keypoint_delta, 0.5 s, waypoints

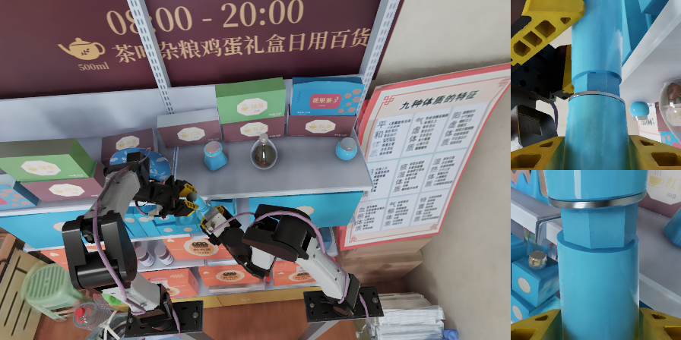R -167 861 426, -62 11 78, 74 -24 62, 41. L -201 769 425, 76 64 14, -16 -2 99, 34. Camera 867, -2 82 57, 100 3 0

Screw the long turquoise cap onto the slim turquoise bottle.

R500500500531490526469510474 L501507501500502495499501504
